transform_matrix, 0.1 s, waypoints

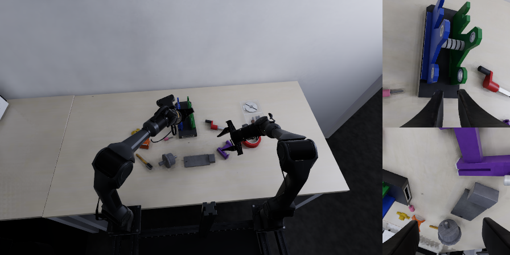R 321 -132 98, 7 68 -73, -90 -28 -35, 61. L 407 70 190, 56 -18 -81, 18 -93 33, 15. Camera -173 20 1005, 54 0 -84, -2 -100 -1
right matrix: 0.438 -0.896 0.068 0.321 -0.674 -0.278 0.684 -0.132 -0.594 -0.346 -0.726 0.098; gripper: 0.061
left matrix: 0.811 0.183 0.556 0.407 0.331 -0.927 -0.177 0.070 0.483 0.328 -0.812 0.190; gripper: 0.015

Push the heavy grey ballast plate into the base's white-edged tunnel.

right matrix: 0.078 -0.996 -0.052 0.281 -0.754 -0.093 0.650 -0.110 -0.652 -0.012 -0.758 0.060; gripper: 0.062
left matrix: 0.812 0.171 0.559 0.409 0.318 -0.931 -0.178 0.069 0.490 0.322 -0.810 0.190; gripper: 0.014
